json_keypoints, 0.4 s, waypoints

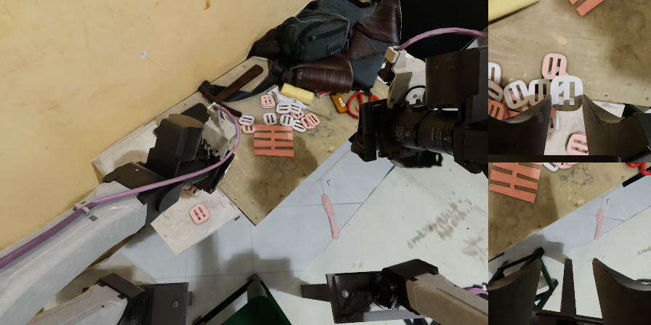R 268 -219 200, 62 10 -78, 18 -98 1, 61. L 276 93 81, 54 -47 -70, -66 -75 -1, 37. Camera 25 56 619, 44 -5 -89, -5 -100 3
{"right": {"points": [193.5, -231.6, 293.0, 260.8, -179.2, 199.3, 275.5, -259.1, 200.4]}, "left": {"points": [211.5, 149.6, 164.4, 257.4, 71.7, 80.6, 295.0, 114.0, 80.9]}}

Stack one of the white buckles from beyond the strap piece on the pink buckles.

{"right": {"points": [193.3, -231.5, 292.6, 260.7, -179.1, 199.0, 275.3, -259.0, 200.1]}, "left": {"points": [113.4, 187.8, 155.1, 182.0, 131.7, 73.6, 192.8, 148.5, 73.6]}}
